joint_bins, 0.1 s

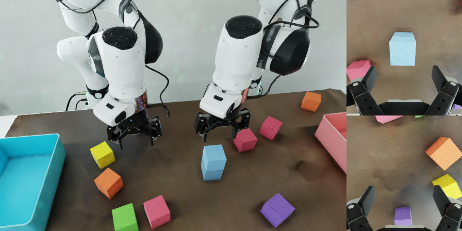R joints 8 3 13 -112 -2 116 23, 534 -196 195, 0 0 -100, 1 -100 0, 87. L joints -16 20 -26 -86 10 104 -39, 553 49 215, -1 0 -100, 1 -100 0, 87. Camera 963 -139 728, -71 9 -70, 12 99 0

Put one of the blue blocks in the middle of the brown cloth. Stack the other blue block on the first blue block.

128 128 128 128 128 128 128 255 128 128 128 128 128 128 128 254
